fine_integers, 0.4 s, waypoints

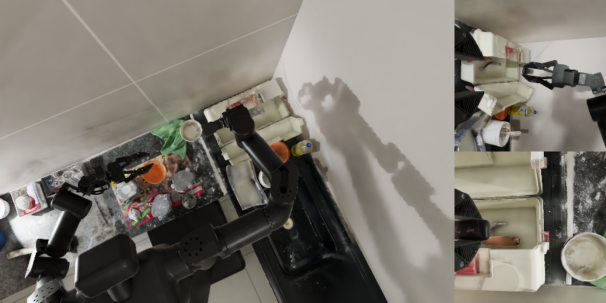R 409 -507 236, 13 -4 -99, 99 2 13, 25. L 380 -123 321, 3 -96 -26, -100 -3 0, 39. Camera 134 -370 1490, 13 -5 -99, -39 -92 0
40895,-50738,23626,21188,21493,982,2480,38009,-12313,32129,14282,-13831,10944,3914

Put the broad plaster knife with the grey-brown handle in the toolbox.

40749,-58764,13951,20424,20711,-630,0,38009,-12315,32131,14276,-13827,10941,4024
